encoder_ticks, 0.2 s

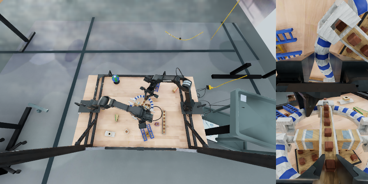R joints -29 120 83 -50 -60 -87, 62 -45 110, -74 44 -50, 51 86 0, 13. L joints -14 131 116 -65 -4 -24, -115 -12 88, 3 -17 -99, 99 15 1, 27. Camera -290 22 1046, 41 1 -91, 2 -100 0
1718,3412,2987,1481,1371,1061,13,1890,3543,3363,1307,2002,1780,27

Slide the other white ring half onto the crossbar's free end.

1718,3412,2987,1481,1371,1061,0,1895,3547,3368,1305,2002,1786,0
